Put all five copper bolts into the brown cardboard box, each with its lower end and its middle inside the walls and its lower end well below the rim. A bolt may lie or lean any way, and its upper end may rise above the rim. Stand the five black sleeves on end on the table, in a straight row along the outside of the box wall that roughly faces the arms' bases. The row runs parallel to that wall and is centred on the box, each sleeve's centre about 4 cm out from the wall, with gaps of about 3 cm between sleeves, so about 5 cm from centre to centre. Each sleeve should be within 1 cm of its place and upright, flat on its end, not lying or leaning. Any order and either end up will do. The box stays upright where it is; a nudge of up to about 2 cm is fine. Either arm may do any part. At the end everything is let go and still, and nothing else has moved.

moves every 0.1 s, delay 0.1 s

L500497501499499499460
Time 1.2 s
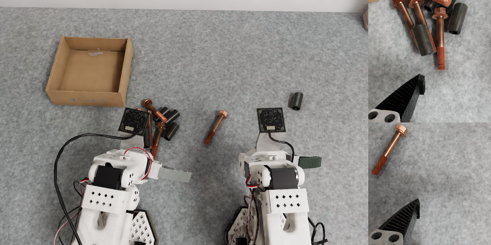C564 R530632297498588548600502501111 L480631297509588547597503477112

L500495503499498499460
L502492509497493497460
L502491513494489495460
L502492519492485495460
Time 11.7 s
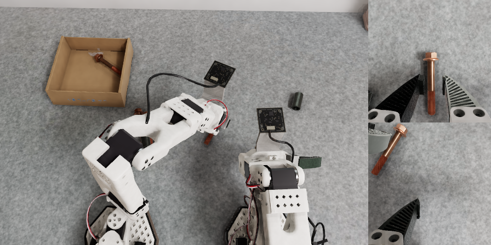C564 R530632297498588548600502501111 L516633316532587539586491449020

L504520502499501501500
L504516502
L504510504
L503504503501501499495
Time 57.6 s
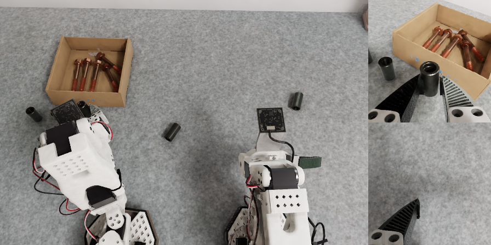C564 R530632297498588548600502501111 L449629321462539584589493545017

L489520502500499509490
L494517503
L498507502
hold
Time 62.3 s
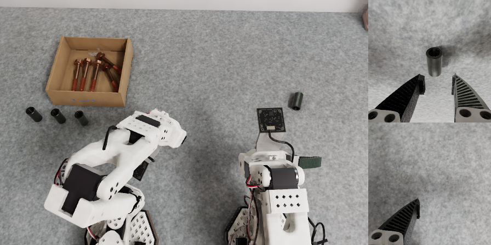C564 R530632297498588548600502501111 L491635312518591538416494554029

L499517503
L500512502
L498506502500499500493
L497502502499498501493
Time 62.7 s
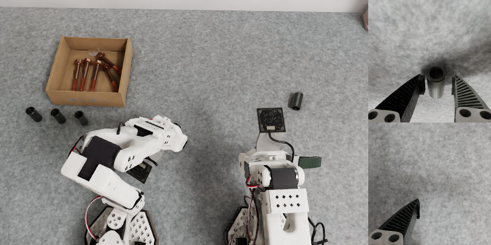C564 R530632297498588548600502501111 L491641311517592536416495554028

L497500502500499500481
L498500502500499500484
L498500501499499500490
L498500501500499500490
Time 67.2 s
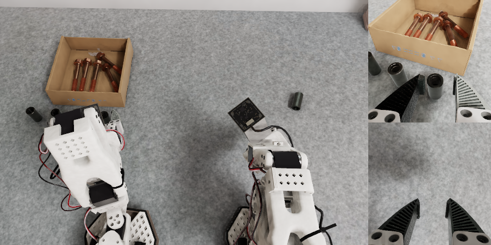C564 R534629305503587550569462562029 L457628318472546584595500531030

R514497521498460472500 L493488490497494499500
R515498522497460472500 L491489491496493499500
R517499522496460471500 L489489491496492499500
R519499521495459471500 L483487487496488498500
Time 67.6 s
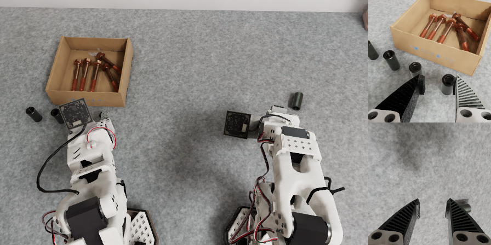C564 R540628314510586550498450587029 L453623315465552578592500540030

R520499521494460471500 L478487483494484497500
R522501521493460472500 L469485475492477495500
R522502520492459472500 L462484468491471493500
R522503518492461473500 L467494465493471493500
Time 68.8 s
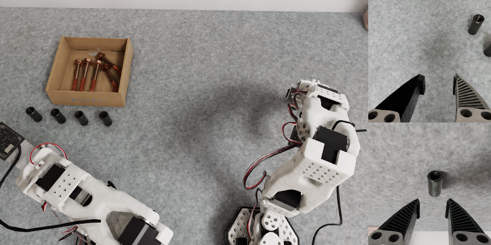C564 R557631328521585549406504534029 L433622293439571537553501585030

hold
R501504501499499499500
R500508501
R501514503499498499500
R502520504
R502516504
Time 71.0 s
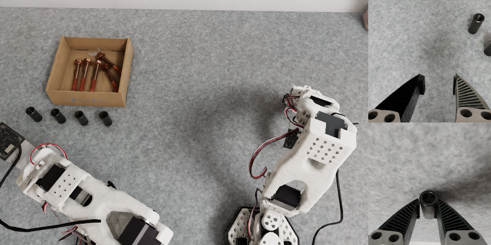C564 R556638331520585549406503534017 L433622293440571537553501585030

R467489512516529524490
R457492514516527529490
R454492514516525531490
R450495510512522533490
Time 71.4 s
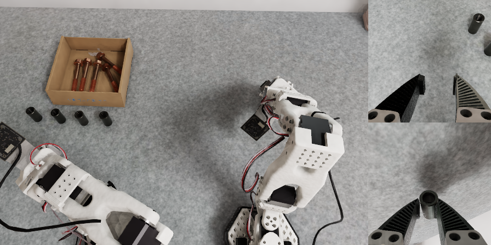C564 R538635336508578562435457563017 L433622293440571537553501585030

R449496506509519535490
R448497502506518536490
R447498498502516537490
R448500493498514537490
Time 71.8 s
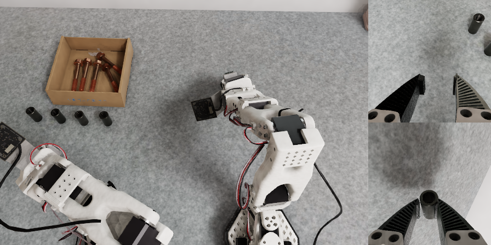C564 R517632338488569571480428567017 L433622293440571537553501585030

R449501490496513537490
R450501486492512537490
R450501483489511538490
R452501480486510537490
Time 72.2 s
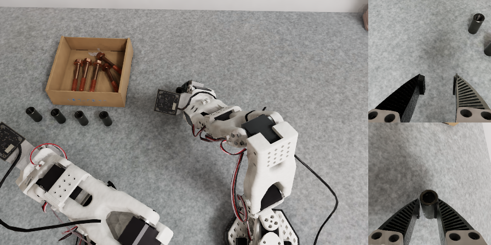C564 R495633333463562569532439572017 L433622293440571537553501585030

R453501478483510537490
R459502477482509534490
R464503477481508530490
R476504485487504518490
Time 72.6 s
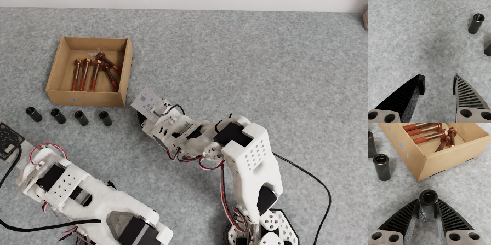C564 R475634323441554560563485576017 L433622293440571537553501585030

R485504491495500508490
R493502497498500504490
R498500499
hold
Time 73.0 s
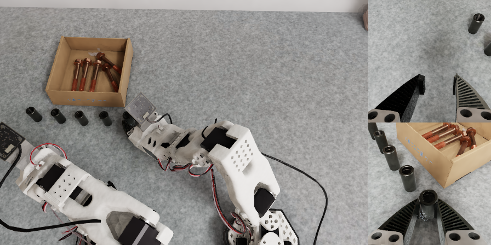C564 R469635319435552556564498576017 L433622293440571537553501585030

hold
hold
R501503501
R501506500
R501505500499501501514
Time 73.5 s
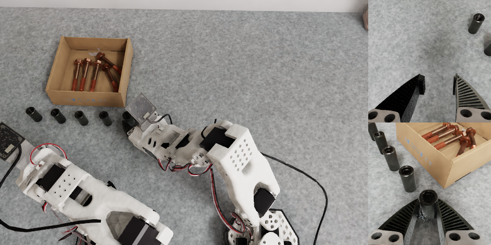C564 R470637319435552556565498576017 L433622293440571537553501585030

hold
R500500500500500501511
R500501499
R503494496
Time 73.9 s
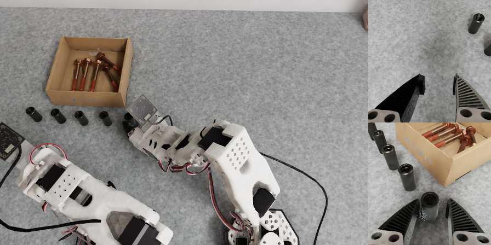C564 R469636319435550557565499576029 L433622293440571537553501585030

R506486493
R514473495498502499500
R520466499497505497500
R533470506495511496500
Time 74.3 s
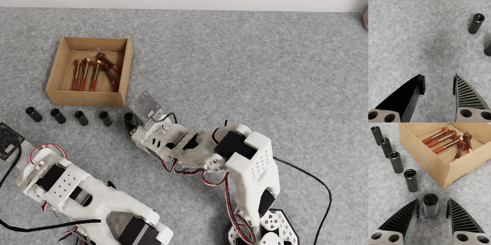C564 R473628317436552556566499575029 L433622293440571537553501585030

R545477512494516495500
R552485511493520495500
R554489508494521496500
R556494502494522497500
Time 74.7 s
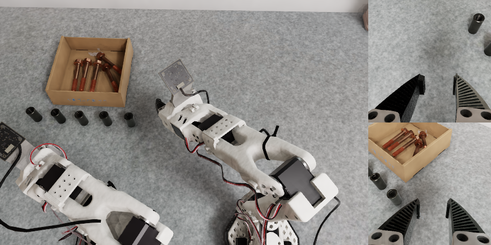C564 R494619322458562566584500554029 L433622293440571537553501585030

R556498498494523498500
R548505493495520498500
R539509490496517499500
R524512491497511499500
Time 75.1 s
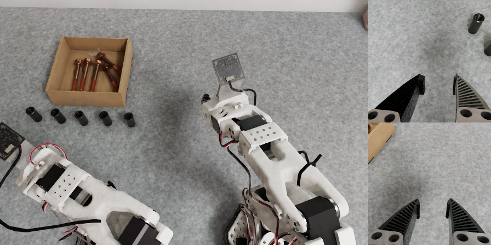C564 R515619321479568571596501528029 L433622293440571537553501585030

R512512494499505500500
R506507497
R502502499
hold
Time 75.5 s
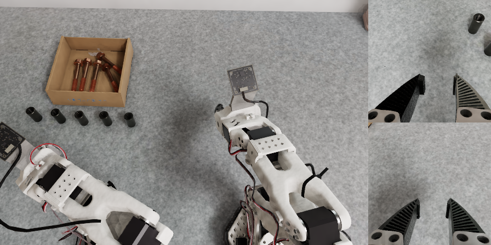C564 R518623319482570570597501524029 L433622293440571537553501585030

hold
hold
hold
hold
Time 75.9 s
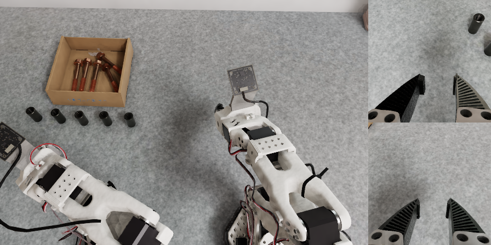C564 R518623319482569570597501524029 L433622293440571537553501585030

hold
hold
hold
hold
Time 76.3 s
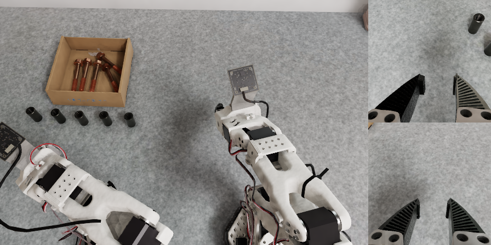C564 R518623319482569570597501524029 L433622293440571537553501585030

hold
hold
hold
hold
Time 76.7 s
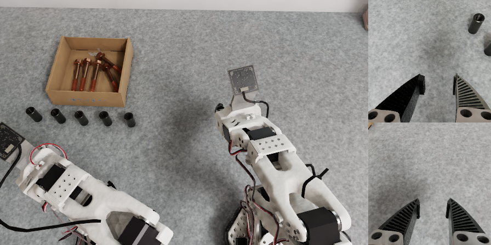C564 R518623319482569570597501524029 L433622293440571537553501585030

done
